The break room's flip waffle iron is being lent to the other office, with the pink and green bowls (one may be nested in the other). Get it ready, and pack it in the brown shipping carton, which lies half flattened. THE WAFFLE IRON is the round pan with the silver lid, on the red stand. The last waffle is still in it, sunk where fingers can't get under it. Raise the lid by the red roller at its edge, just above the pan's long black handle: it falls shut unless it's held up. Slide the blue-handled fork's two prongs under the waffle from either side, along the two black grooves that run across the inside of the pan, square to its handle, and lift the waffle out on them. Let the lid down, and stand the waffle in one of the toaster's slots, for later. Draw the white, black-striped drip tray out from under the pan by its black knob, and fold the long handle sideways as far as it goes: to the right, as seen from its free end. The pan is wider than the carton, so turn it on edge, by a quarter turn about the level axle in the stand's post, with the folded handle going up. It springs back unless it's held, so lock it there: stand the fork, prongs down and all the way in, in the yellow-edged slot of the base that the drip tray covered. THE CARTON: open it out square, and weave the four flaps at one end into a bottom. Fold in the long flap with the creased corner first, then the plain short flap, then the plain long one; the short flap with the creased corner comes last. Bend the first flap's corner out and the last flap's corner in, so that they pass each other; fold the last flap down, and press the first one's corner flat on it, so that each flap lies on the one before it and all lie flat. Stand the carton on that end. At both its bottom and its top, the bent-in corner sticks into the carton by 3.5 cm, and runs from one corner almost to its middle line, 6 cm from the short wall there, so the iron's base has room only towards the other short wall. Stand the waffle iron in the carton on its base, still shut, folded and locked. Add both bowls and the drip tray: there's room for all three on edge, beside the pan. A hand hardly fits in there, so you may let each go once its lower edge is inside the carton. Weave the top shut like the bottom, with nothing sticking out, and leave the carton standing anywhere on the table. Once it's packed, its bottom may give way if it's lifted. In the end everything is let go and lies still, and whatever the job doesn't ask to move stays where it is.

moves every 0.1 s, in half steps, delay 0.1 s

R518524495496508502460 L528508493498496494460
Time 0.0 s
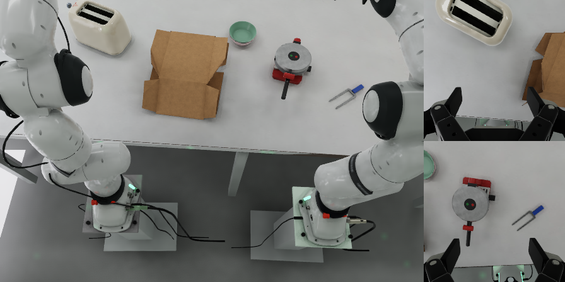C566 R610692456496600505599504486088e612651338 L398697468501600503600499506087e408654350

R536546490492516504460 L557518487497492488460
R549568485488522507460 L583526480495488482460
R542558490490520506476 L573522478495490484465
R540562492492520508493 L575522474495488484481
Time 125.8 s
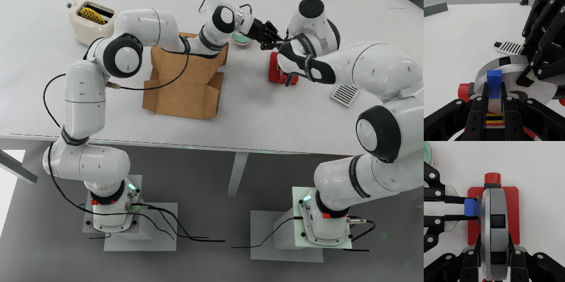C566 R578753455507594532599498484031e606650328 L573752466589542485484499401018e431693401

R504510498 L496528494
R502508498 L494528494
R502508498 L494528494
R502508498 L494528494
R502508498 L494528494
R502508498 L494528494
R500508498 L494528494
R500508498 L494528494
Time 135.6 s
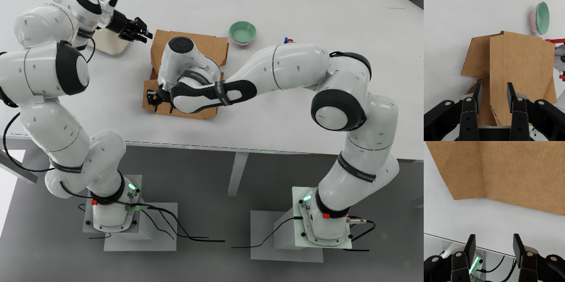C566 R458764396473596495596527502052e579664356 L440754472571570508570430489038e404656359

R504518496
R504518496
R504518494
R504518494
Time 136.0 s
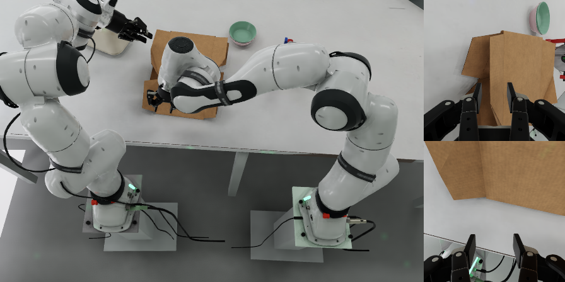C566 R458765396473596495596527502052e579665356 L440754472571570508571430489038e404656358

R504518494
R504518496
R504518496
R504518496
R504516496
R502514496
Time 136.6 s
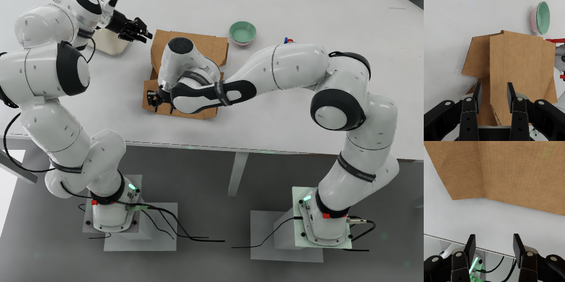C566 R458765396473596495596527502052e579665356 L440754472571570508571430489038e404656358

R502512496
R502512496
R502512496
R504512498
R502512498
R502508498
R502504498
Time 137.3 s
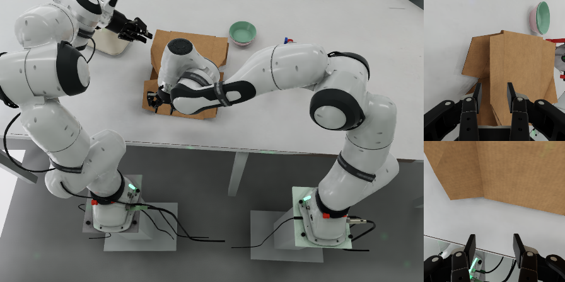C566 R458766396474596495596526502052e579665357 L440754472571570508571430489038e404656358

hold
hold
hold
R502502500500500500460 L514510499498500498500
R502502500500500500460 L526522501498502496500
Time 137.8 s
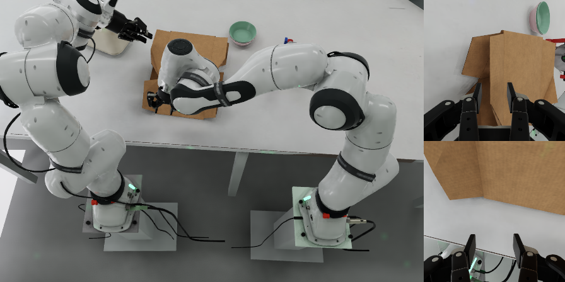C566 R458767396474596495596526502051e579665357 L440754472571570508571430489038e404656358

R502502500500500500460 L526522501
R502502500500500500468 L530528506
R502502500500500500483 L531530512
R502502500500500500491 L531530516
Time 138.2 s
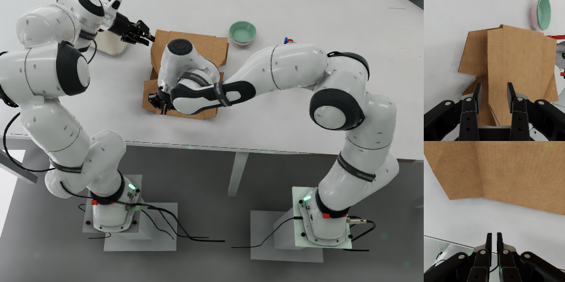C566 R458767396474596495596526502005e579665357 L442756470571570506570430489038e404656359

L527524517
L525522519
L523520519
L523520519
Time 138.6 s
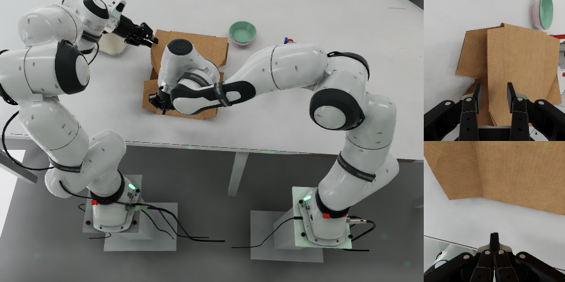C566 R458767396474596495596526502000e579665357 L445759470571570506570430489038e404657360

L523520517
L525520517
L523518517
L519514517
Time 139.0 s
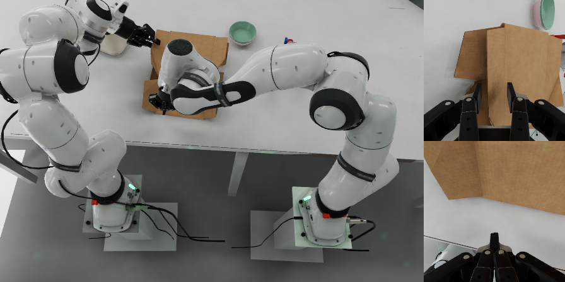C566 R458767396474596495597526502000e579665357 L447761470571570506570430489038e403657361

L515512515
L511508515
L511508515
L511508515
L511508515
L511508515
L511508515
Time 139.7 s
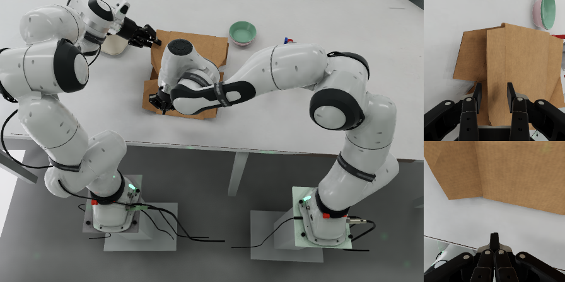C566 R458767396474596495596526502000e579665357 L448762471571570506570430489038e403658362

L511506513
L509502512
L504498508
L500496506
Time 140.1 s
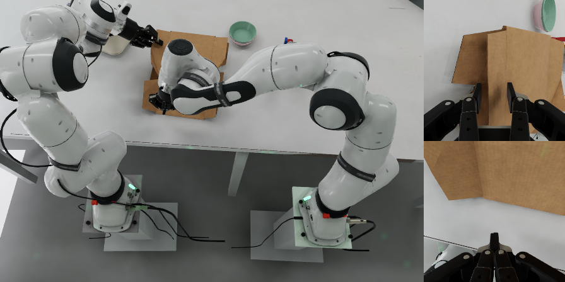C566 R458767396474596495596526502000e579665357 L449763472572570507570429489038e402658363

L498492506
L498492506
L498492506
L498492506
L498492506
L498492506
L498494504
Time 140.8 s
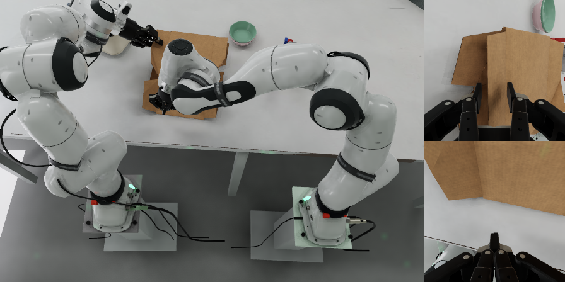C566 R458767396474596495596526502000e579665357 L449763472572569507570429489038e402658364

hold
hold
hold
L500500498500500500462
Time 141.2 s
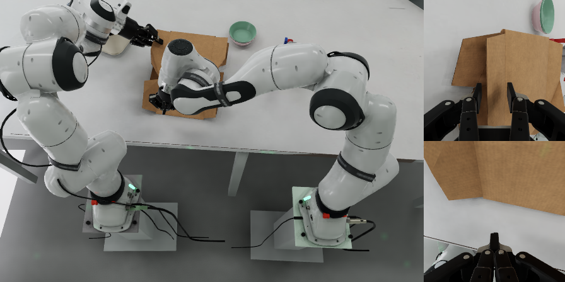C566 R458767396474596495596526502000e579665357 L449763473572569507570429489038e402658364

L500498498500500500462
L500498498500500500464
L500500498500500500481
L498502496
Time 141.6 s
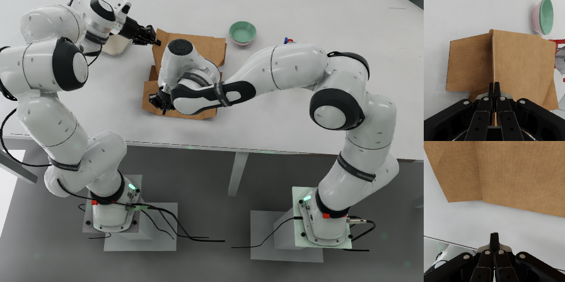C566 R458767396474596495596526502000e579665357 L449762473572569508569429489004e402658364

L498502496
L498502496
L498502496
L500502496
L500502496
L500502496
R502502502 L506494494500500504496
R504506504502498500500 L512486493500500506496
R506508506504496500500 L516478493501500510496
R506510508506496500500 L518470493501500512496
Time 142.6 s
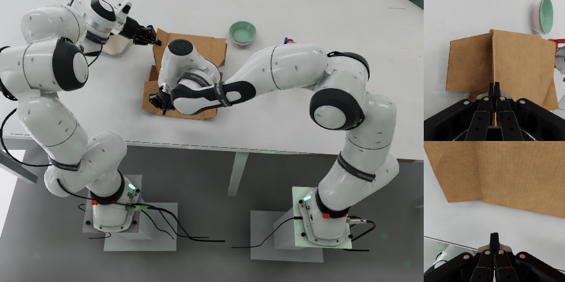C566 R458767396474596495596526502000e579665357 L450762473572569508569429489003e403658363

R505514512506496500500 L500450492511494511496
R503516514508496500500 L479434487520490509496
R501520518508498500500 L463422484528486507496
R501524520510500499500 L449420473532486506496
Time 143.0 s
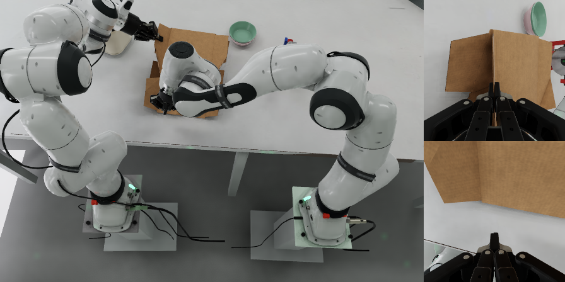C566 R459769397474596498596526504000e579665357 L452756474572569513570430485003e407656359

R499532526512500499500 L444424459532486506496
R496538530514502499500 L445426451532486506496
R492542532514502499500 L449428446532486504496
R490546533514502501500 L453430444534488504496
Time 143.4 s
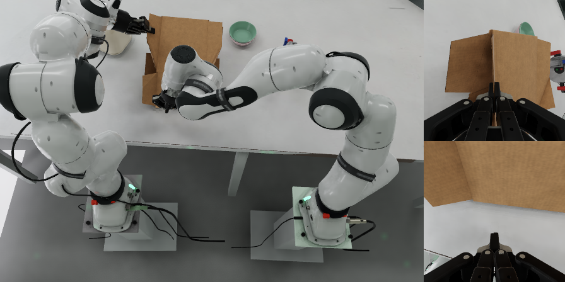C566 R460772401474596504596526507000e579665357 L445744473570565530571433478003e416653346

R488546539518502501500 L459436440534488504496
R488546547520504501500 L465440438532488504496
R488544549522504501500 L469444435532488504496
R489542551524504501500 L473444435532488504496
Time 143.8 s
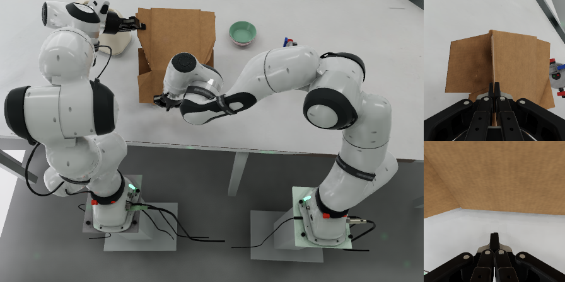C566 R460777406473595513596526510000e576667358 L439734468568558545573438471003e426654331

R488532545520502501500 L482450427532492504496
R488522541516502499500 L492454418530494504496
R490512537514502499500 L500458412530498504496
R488506539514504499500 L503460410530498504496
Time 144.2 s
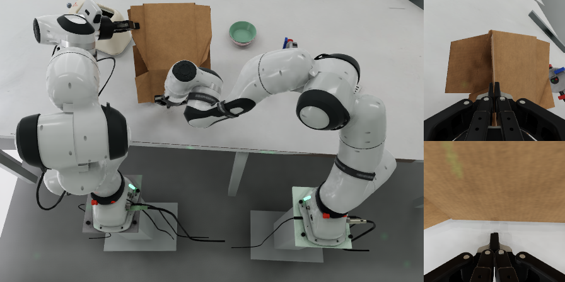C566 R460782412473594522596525513000e574669358 L436726461565550557575444464003e433657318

R488504531510504501500 L502482428516498503496
R485502523506504502500 L503504446500498502496
R485504517 L502522462488500501496
R487504515 L503532474480500499496
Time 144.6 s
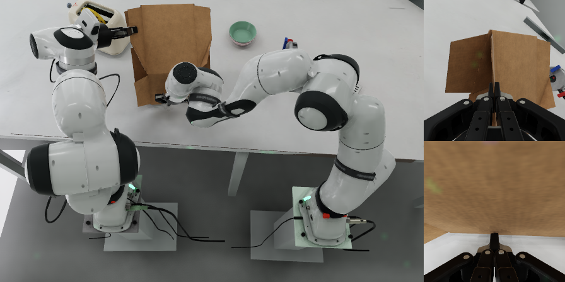C566 R460782414473593526596525514000e573669358 L436722454564546562576449460003e438662306

R487504517 L503542482472500499496
R489504517 L503550486464502500496
R489504519 L504554492460502500496
R489504519 L504556500458504500496
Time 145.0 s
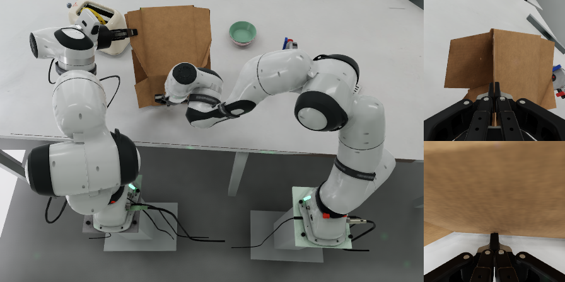C566 R460782414473593526596525514000e573669358 L435724452564550559576445465003e438662307

R489504519 L504562508456504500496
R489504519 L505566514452504500496
R489504521 L505570514450506499496
R489504521 L505574514448506499496
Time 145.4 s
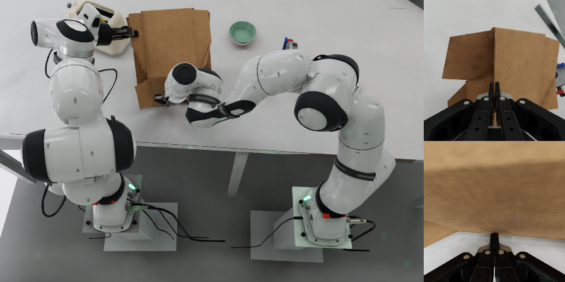C566 R459782414473593526596525513000e573669358 L435729455564558551575440474003e435659314

R491504520 L506574508450506499496
R491504520 L508574504452506500496
R493504520 L508574498454506500496
R493504518 L510572494454506500496
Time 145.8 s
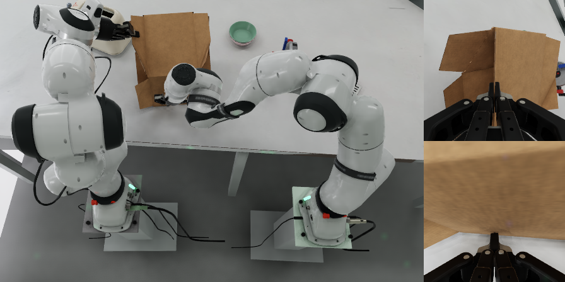C566 R459782414473592527596525513000e572669358 L434735460565565540574435486003e429655325

R493504518 L511568485458508500496
R493504518 L511562481462508500496
R493504518 L511558479466508502496
R493504518 L513554477468508502496
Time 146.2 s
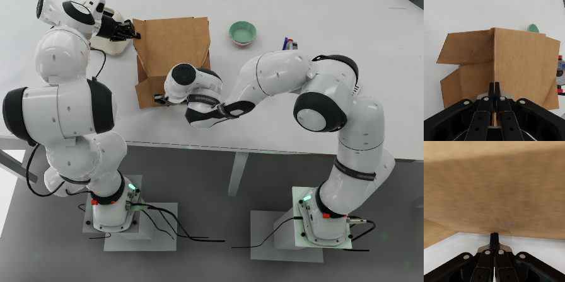C566 R459782414473592527596525513000e572669358 L434740462566569531573432495003e424653334

R493504518 L513546475474506503496
R493504518 L512538467478506503496
R493504518 L512532461482506503496
R493504516 L512528457484506503496
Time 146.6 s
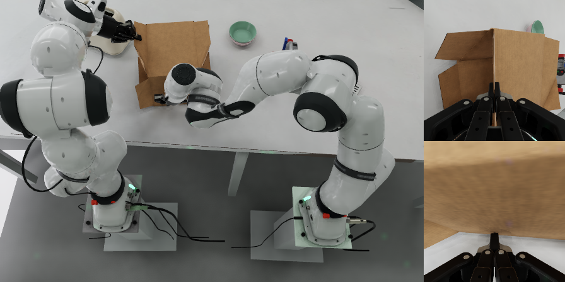C566 R459782414473592527596525513000e572669358 L434743463566570526573432499003e421653338

R493504516 L512526453484506505496
R493504516 L508520456486506505496
R495504514 L506516458486504505496
R495504514 L504516460486504507496
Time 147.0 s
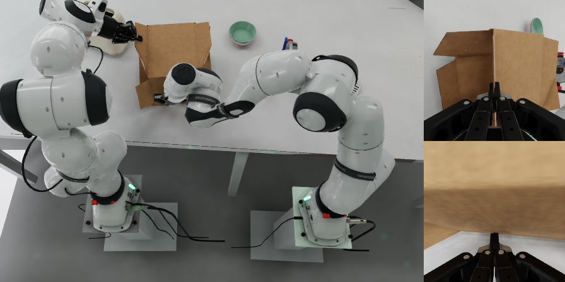C566 R459782414473592527596525513000e572669358 L435743462567570525572431499003e421653338

R495504512 L504516462486504507496
R495504512 L502516462486504507496
R495504512 L502516462488504507496
R495504512 L502516462488504507496
R495504512 L502516462488504507496
R495504512 L502516462488504507496
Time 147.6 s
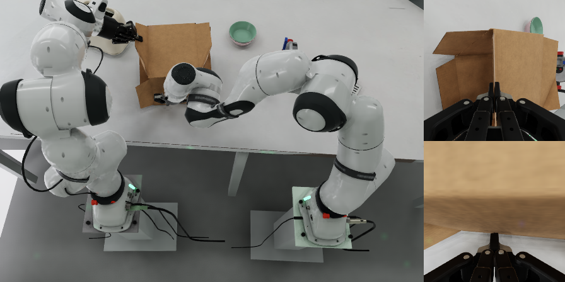C566 R459782415473592527596525513000e572670358 L436743461567570525572431499003e421653338

R495504512 L502516462488504507496
R495504512 L500514468490502506496
R497504512 L499512476492500506496
R499504510 L497508486496498504496
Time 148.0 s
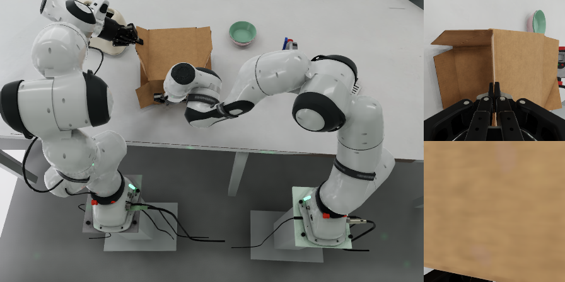C566 R458782415473592527596525513000e572670358 L436745458567571520573432500004e422653337

R498502506 L496506492
L496506496
L496506496
L496506498
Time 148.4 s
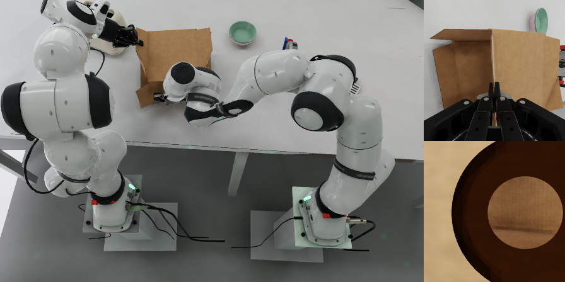C566 R458782416473592527596525512000e572670358 L436745457566572520574432501004e423653336

L496506498
L496506498
L496506498
L496506498
L496506498
R515472477504492500500 L496506498
R532448456508482500500 L496506498
R549420439512470501500 L496506498
R572402424514462501500 L496506498
R586400426516456499500 L496506498
